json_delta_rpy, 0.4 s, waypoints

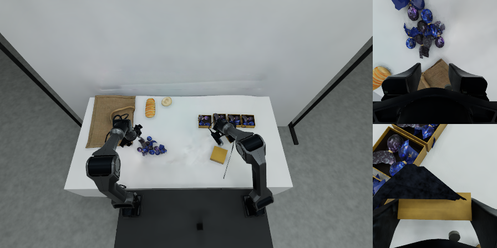R 409 -239 74, 26 -43 -87, -87 -49 -2, 85. L 327 318 158, 13 3 -99, -77 64 -8, 47. Camera -116 29 1141, 48 0 -88, 0 -100 0

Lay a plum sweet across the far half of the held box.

{"right": {"position": {"x": -2.0, "y": -4.0, "z": 14.0}, "rotation": {"roll": -0.4, "pitch": 0.7, "yaw": -0.9}, "grip": 0.83}, "left": {"position": {"x": 0.3, "y": 0.6, "z": -0.1}, "rotation": {"roll": 0.1, "pitch": 0.1, "yaw": -0.1}, "grip": 0.48}}
